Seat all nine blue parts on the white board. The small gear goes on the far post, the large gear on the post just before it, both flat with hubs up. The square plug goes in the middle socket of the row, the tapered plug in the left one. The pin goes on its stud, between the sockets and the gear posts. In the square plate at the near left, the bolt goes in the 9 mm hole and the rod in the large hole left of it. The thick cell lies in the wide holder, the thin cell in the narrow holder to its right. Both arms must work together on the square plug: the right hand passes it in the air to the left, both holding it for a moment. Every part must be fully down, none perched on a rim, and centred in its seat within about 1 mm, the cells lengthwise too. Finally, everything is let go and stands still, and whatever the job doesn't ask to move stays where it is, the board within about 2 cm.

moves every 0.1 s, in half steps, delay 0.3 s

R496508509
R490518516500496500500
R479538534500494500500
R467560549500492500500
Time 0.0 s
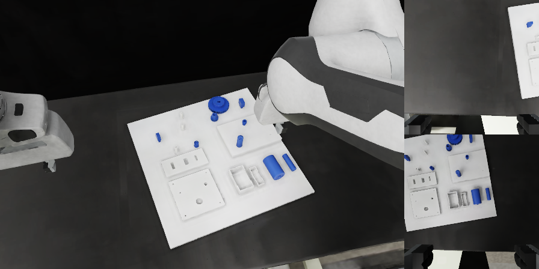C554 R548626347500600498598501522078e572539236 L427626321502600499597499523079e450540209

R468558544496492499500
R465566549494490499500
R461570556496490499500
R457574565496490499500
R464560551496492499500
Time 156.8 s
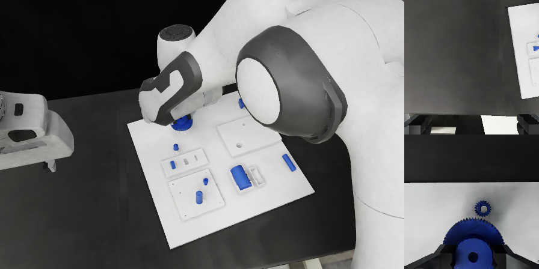C554 R486685397499600500593501538033e535560320 L427626321502600499597499523078e450540209

R504498501
R504498501
R504498501
R504498501
R504498501
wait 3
R498506500
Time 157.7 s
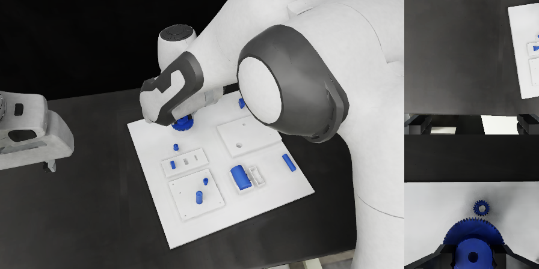C554 R487685397500600500592500538033e536560320 L427626321502600499597499523078e450540209

R498512500
R498516501
R498522501
R497526505
R497528505
R496526507
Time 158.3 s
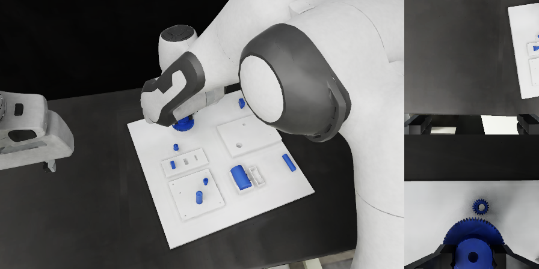C554 R487685396499600500592500538033e536560320 L427626321502600499597499523078e450540209

R496524507
R496520509
R496516509
R496516509
R496516509
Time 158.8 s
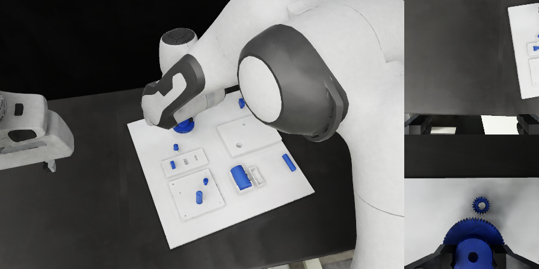C554 R487687396499600500592500538033e536560321 L427626321502600499597499523078e450540209

R496516509
R496516509
R496516509
R496514509
R496510509
R496506509
R496506509
R496506509
R496506509
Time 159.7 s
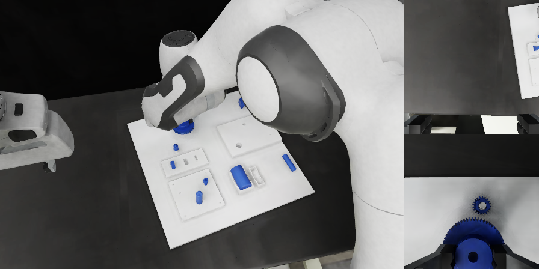C554 R487688396499600500592501538033e536561321 L427626321502600499597499523078e450540209

R496506507
R496506507
R496506507
R497506505
R499506504
R499504504
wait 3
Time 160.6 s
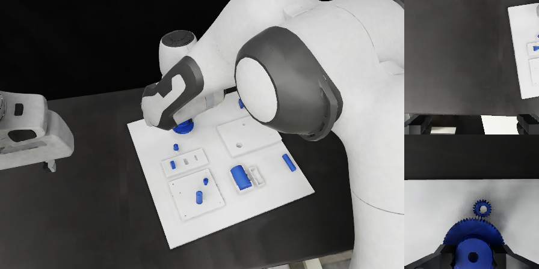C554 R487689397499600500592501538033e535562322 L427626321502600499597499523078e450540209

R500508502
R500512500
R500516500
R500518500
R500520500
R500520500
R500514500
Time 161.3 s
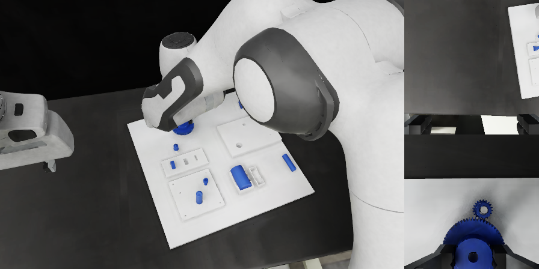C554 R487691397499600500592501538033e535563322 L427626321502600499597499523078e450540209

R500508500
hold
hold
R500500500
R500498500
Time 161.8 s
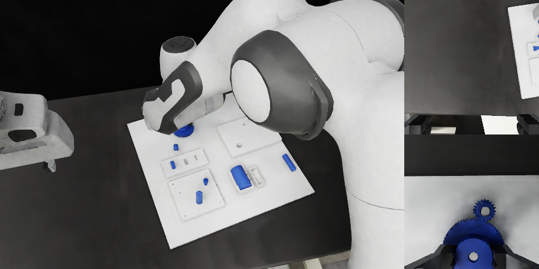C554 R487693397499600500592501538033e534564323 L427626321502600499597499523078e450540209

R500498500500500498514
R500498500500500498509
R500498500500500498509
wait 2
R500496500
R500496500
R500490500
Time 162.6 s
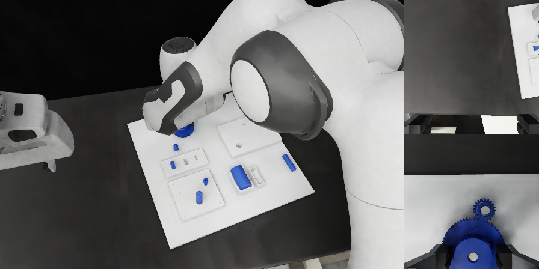C554 R487693397499600500593500538042e534565324 L427626321502600499597499523078e450540209

R500486500
R502474499500498500500
R505464497500494500500
R517460490500480500500
R531458483498464500500
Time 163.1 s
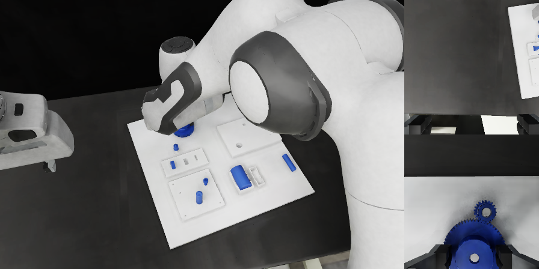C554 R487693397500600501592500538042e534564323 L427626321502600499597499523078e450540209

R552462472496452499500
R574464461496448499500
R591466451496446499528
R599468442496446501528
R577470449498458501517
